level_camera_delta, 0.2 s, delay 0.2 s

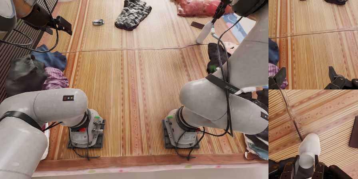R 584 475 779, 2 100 0, 37 -1 93, 36. L -339 332 441, 1 89 45, 100 0 -4, 89. Camera 712, 0 91 41, 100 0 0

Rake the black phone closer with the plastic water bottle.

R505482512504501498464
